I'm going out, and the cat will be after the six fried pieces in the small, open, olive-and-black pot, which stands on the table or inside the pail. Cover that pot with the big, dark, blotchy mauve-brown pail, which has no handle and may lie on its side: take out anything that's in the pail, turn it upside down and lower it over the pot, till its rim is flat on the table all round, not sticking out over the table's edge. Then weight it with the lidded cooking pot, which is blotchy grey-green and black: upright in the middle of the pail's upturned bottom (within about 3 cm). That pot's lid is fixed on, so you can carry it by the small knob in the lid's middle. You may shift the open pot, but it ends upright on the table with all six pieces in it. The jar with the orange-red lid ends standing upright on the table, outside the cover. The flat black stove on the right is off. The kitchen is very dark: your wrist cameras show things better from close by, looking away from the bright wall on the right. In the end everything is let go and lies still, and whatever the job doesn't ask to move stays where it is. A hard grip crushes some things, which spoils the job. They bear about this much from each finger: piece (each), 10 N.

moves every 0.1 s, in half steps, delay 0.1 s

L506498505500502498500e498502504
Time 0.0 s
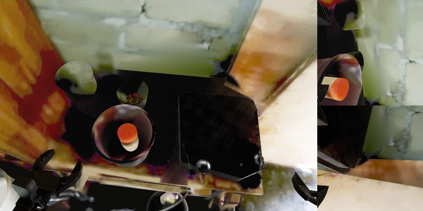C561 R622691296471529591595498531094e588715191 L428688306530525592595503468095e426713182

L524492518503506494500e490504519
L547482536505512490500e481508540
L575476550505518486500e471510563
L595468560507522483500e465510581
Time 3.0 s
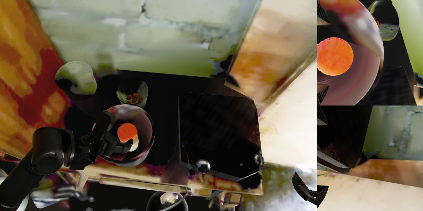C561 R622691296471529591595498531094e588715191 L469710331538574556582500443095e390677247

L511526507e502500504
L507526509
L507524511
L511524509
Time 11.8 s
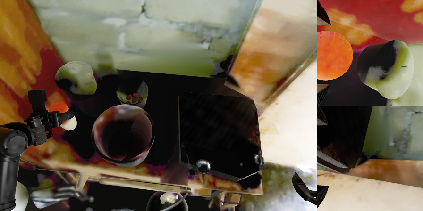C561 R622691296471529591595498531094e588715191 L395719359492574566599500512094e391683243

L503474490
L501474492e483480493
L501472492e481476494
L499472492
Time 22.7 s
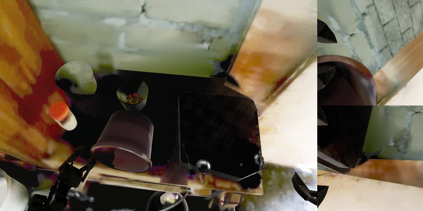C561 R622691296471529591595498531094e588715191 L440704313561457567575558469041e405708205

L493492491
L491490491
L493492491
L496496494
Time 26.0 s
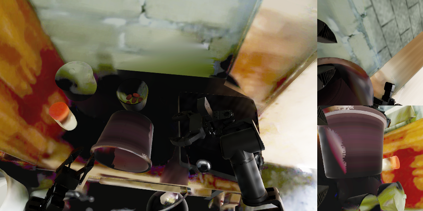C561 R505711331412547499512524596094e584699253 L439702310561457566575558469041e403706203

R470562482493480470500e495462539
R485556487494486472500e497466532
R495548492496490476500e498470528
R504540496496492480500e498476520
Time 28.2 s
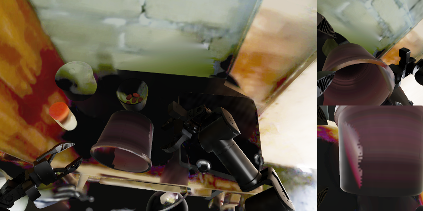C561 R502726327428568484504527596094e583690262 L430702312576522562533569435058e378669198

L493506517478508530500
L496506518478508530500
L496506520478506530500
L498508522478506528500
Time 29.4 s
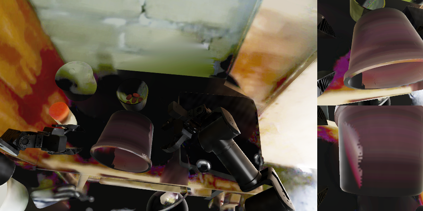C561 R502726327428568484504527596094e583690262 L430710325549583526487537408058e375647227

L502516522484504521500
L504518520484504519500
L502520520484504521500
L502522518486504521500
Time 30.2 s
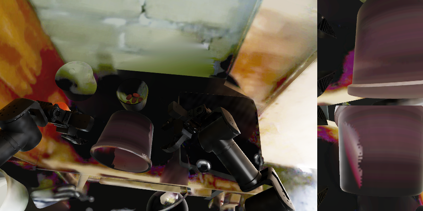C561 R502726327428568484504527596094e583690262 L433717333525597505473512404058e387634252

L504520518487502517500
L504520518487502517500
L504520518487502517500
L499512512493500509500
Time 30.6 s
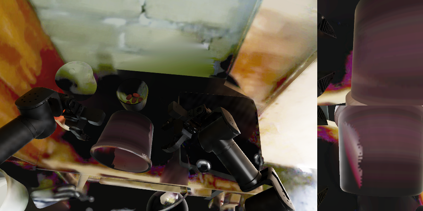C561 R502726327428568484504527596094e583690262 L434721336513599496470500405058e396631262

L499510510493500509500
L499510512493502511500
L503512512493502509500
L497508506496500504500
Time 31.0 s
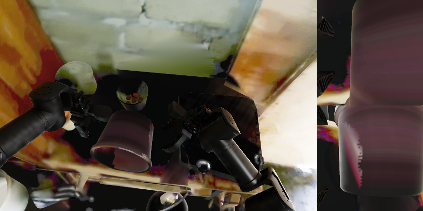C561 R502726327428568484504527596094e583690262 L435723338508599491469494405058e402631268

L499506506496500504500
L499506508497500506500
L501508508495500508500
L501506508495500506500
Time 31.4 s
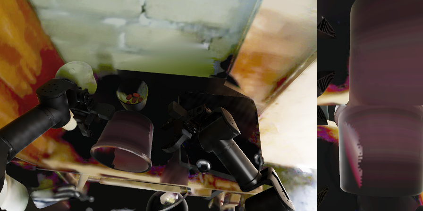C561 R502726327428568484504527596094e583690262 L436724340504599489469491405058e405632270

L501506508495500506500
L496504504
hold
L496500500
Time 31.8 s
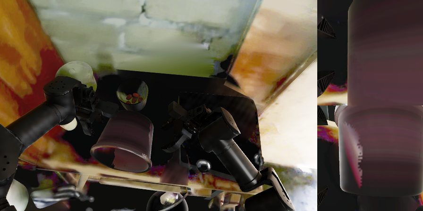C561 R502726327428568484504527596094e583690262 L436725341501599486469487406058e409633273

L496500500
L496500500
hold
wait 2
R492504501500500500464 L506504497
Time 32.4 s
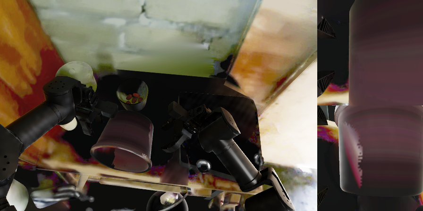C561 R502726327428568484504527596094e582690262 L436725341501599486469487406058e409633273

R484506503500500500464 L514508497
R480508502500500500468 L520510496
R480508502500500500482 L520508496
R480508502 L518508494
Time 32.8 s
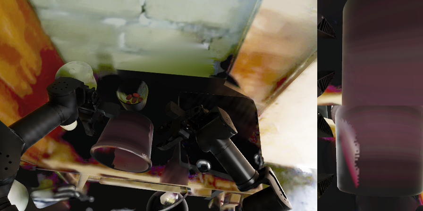C561 R499727328428568485505526596061e581690263 L438726340501599486469487406058e410633274

R480508502 L518510494
R480504502e493488511 L518506496
R480500502e495486512 L518502496
R490500503 L512500499
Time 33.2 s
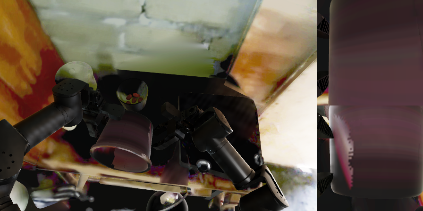C561 R495729329428568485505526596059e578689264 L442727339501599485470486406058e411633274

R488500501 L512498499
R484498499 L516498499
R482498498 L520498498
R482486496 L522486498
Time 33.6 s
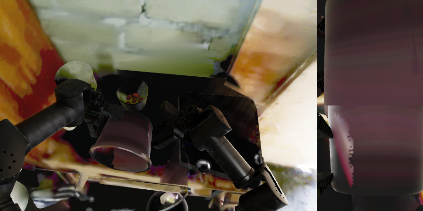C561 R495729330429568485506527596060e578687265 L442728339499599486471486405058e412632274

R483474493e503482512 L522476496
R484464495e505478514 L522468496
R484460495 L524466498501504494500
R483474493 L522478496499504494500
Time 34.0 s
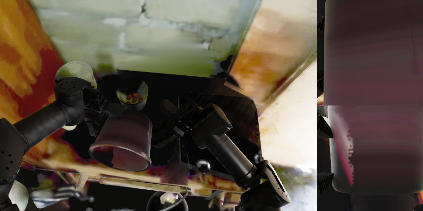C561 R495725330429569485507527596060e579685266 L441723340499599486471487405058e412630274

R483484493 L522488494499504494500
R485490493 L524494494
R485490493 L524496494
R485490493 L524496494
R485490493 L524496494
R485490493 L524496494
R485490493 L524496494
R485490493 L524494494
R485490493 L524494494
R485490493 L524496496
R485490493 L524496496
R486490495 L524496494
R484480499506496501500 L524484500505502494500
R484470505514498501500 L525474506511502493500
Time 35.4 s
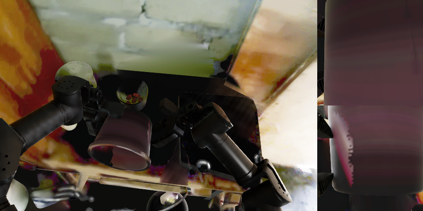C561 R495724330429569486506526596060e580684267 L441722340499599488471488405058e410629273

R485462507518498500500 L523466508515504493500
R482462504518496500500 L523466508515506493500
R482462504518496498500 L523468506515504493500
R484462505518496498500 L525468506515504493500
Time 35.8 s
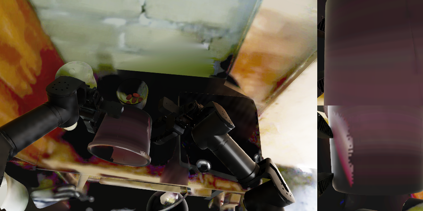C561 R495719332431572494507516599060e581684267 L442717342501600498470498404058e407626270

R482462504518496500500 L523468506515504493500
R482464504518496500500 L523466508517506492500
R482464504516496501500e511482507 L523466506517506492500
R484464505516496499500e511480507 L525466506515504493500
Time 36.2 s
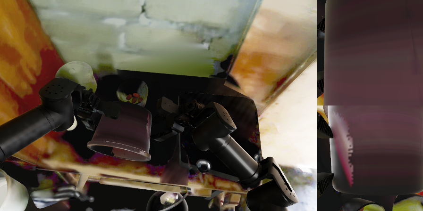C561 R495713335433574504508503600060e583682267 L441711345503599512470512405058e403623265

R484464503518496498500 L525468506515504493500
R482464504518496500500 L523468506515506493500
R482464502518494500500 L522466504515506493500
R484462503518496498500 L525466506515506493500
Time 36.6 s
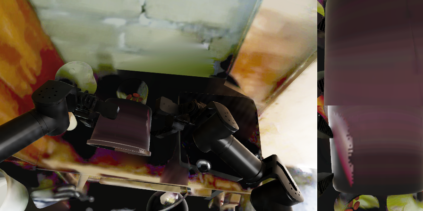C561 R495708338435575512508491599060e585679268 L442706348506597523471524407058e399621261

R482462504518496498500 L523468506515506493500
R482464504518496498500 L522468504515506493500
R484466503518496498500 L522468504516506495500
R484466503518496498500 L524468504516506495500
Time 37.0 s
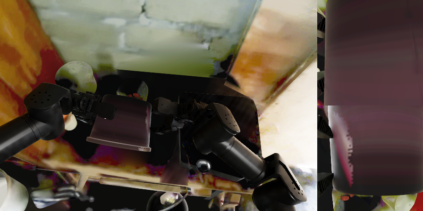C561 R495702341437575521508479597060e586678268 L442700350508594534471535411058e395620257

R484464503518496498500 L524468504515506493500
R484464501518496498500 L522468504515506493500
R482464502518494500500 L522468504516506495500
R482466502516494499500 L522468504518506494500
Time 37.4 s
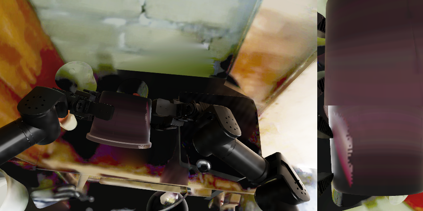C561 R495697343438573530507467594060e588676269 L442695353511589544471546416058e393620253

R484466503518496498500 L522468504518506494500
R484466503518496498500 L522468504516506495500
R484468503518496498500 L524470504516506495500
R482466506520496498500 L523470506518506494500
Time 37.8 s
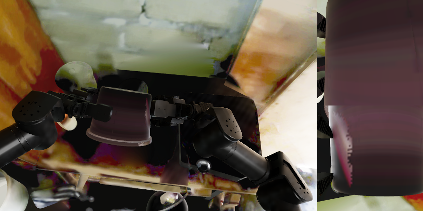C561 R496691346441571539506456590060e589675269 L442689356513583555472556422058e390621250

R482468506520494498500 L523472508518506494500
R483470508520494498500 L523472508520506494500
R483472508520496498500 L523474510520506494500
R483474509522496496500 L523476510520506494500
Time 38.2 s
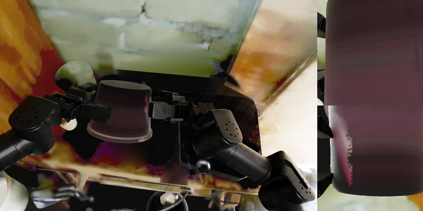C561 R496686350442566548505444583060e590673269 L442684359515574566474567431058e388622248

R483474511522494496500 L523478514520506494500
R483478511522494496500 L523482514520506494500
R483482513522496496500 L523486516520506494500
R483486513520496496500 L521490516520506494500
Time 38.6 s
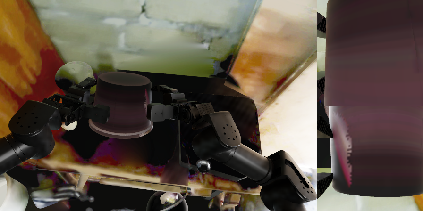C561 R496682355445560558503432573060e590673269 L442680364517562576476578442058e387624247

R481488516520494498500 L522494518520506494500
R483492517520496498500 L524496518520508494500
R483498517518496496500 L524498518518508496500
R483500517518496496500 L522502518516506497500
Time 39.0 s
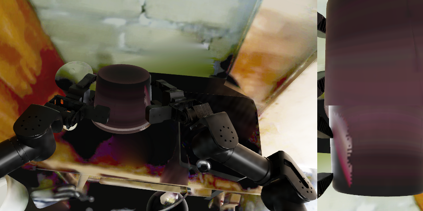C561 R496681360446554565501423564060e590673269 L442679369519551584478585453058e386626248

R484500519518496496500 L524504520516506495500
R484502519516496497500 L524504522516506495500
R483504517516496499500 L524506522516506497500
R483504517516496499500 L524506522516506497500
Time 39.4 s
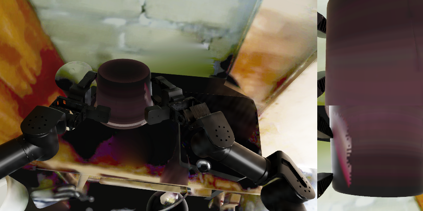C561 R496681366448547571498416554060e590674269 L442680375520540589480591464058e387629251

R483508517514496497500 L522508520514506497500
R483508517514496499500 L522508520512506497500
R483506517514496499500 L522508520514506497500
R483508517512496497500 L524508520514506497500
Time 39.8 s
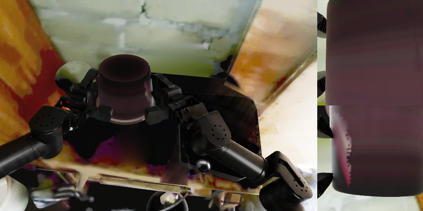C561 R496683372449539577496410543060e589675269 L443682381521529593482595475058e390632255

R483508515512496497500 L522510522514506497500
R483506515514496499500 L522506522514506497500
R482504506508496499500 L521504510508504497500
R482506504506496499500 L521504510506504497500
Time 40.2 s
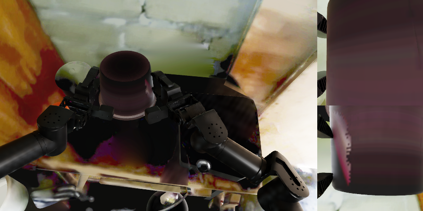C561 R496685377450534580494407536060e588676269 L443684385522521595483597482058e392634259

R481502508510496499500 L521498514510506497500
R483506508508496499500 L521502514510506497500
R482506506508496499500 L521502512510504497500
R482504506508498499500 L521500512508504497500
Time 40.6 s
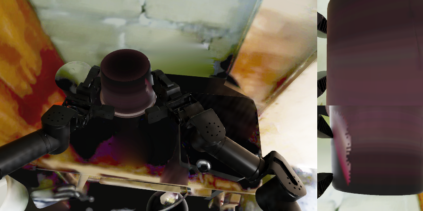C561 R497686380450529582493405530060e586676269 L443685389523514596484598489058e394637262

R482506504506496499500 L521502510508506497500
R480504502506496499500 L521500508508506497500
R482504502506496499500 L521500508506504497500
R482502500506496499500 L521496508506504497500
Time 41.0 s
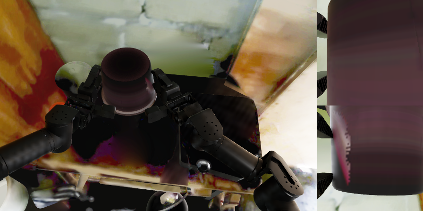C561 R496687383451526583492404525060e585676269 L443686391523510597485599493058e396639264

R484502499 L523498506506506497500
R482502500504496500500 L521498506506506497500
R480500500504496500500 L519496506506504497500
R482500500504496500500 L519496506506504499500
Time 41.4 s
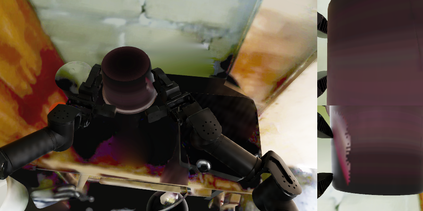C561 R497687384451524584491403523060e584677270 L443687393523507597486599496058e398640266

R482500500506496499500 L521496506506504499500
R482500500506496499500 L521496506506504497500
R482502500 L520496504506504497500
R482502500504496500500 L520496504506506497500
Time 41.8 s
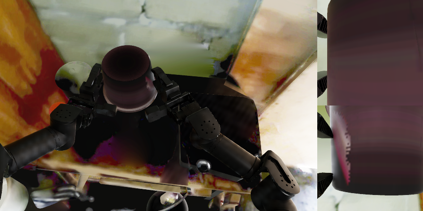C561 R497688386451521585491402519060e583677270 L443688395523503597486599500058e399642267

R482500500506496499500 L521496506506506497500
R480500498504496500500 L519496506506504497500
R482500498 L520494504504504500500
R481498494 L520494502
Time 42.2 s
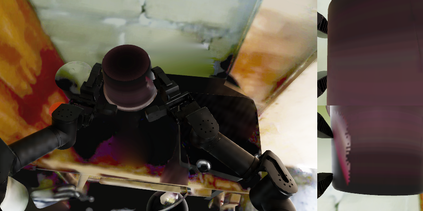C561 R497689388452520585490402517060e582677270 L443688396523501597487599502058e400643268

R481496492 L520492500
R481496492 L520494498
R481496492 L520494496
R481496492 L520494496
R481498492 L518494496
R481498492 L518494496
R481498492 L518494496
R481498492 L518494496
R481496492 L518494496
R481496490 L518494496
R481498490 L518494496
R481498490 L518494496
R483508489 L520506496
R485520487 L522516496
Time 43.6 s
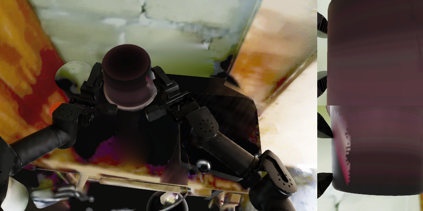C561 R497688388452519585490402516060e582677270 L443688396523500597487599503058e401644269

R487530487 L524526494
R487532489 L524526494
R487530491 L524526496
R485530489 L522526496
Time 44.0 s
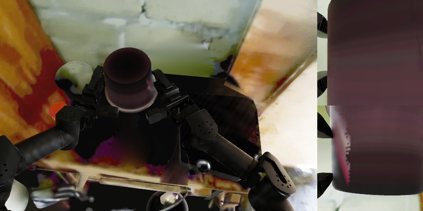C561 R497693387452519585490402516060e582679269 L444693396523500597487599503058e402646270

R483530489 L520526496
R481530490 L518526496
R481530492 L518526496
R481530492 L518526496
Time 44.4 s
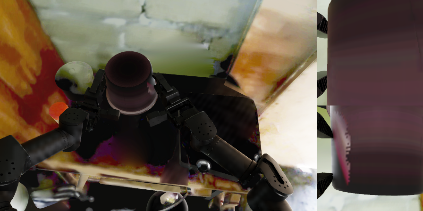C561 R497700387452519585490402516060e581681269 L444699396523500597486599503058e404649271

R481530490 L520526498
R481530490 L520526498
R481530490 L518528496
R481530490 L518528496
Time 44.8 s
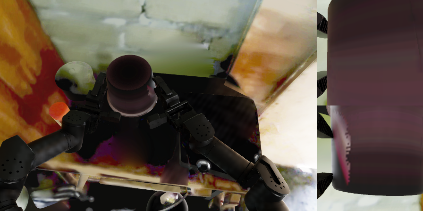C561 R498706387452519585490402516060e579682268 L444705396524500597486599503058e406652272

R481530490 L520528496
R481528492 L520526496
R481528492 L520526496
R481528490 L518526498
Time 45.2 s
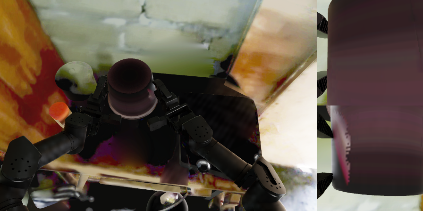C561 R498711388452519585490402516060e578684267 L444710396523500597486599503058e408656273

R481530490 L518528498
R481530490 L518528496
R481528490e488500503 L520526496
R481528490e488498503 L520526496
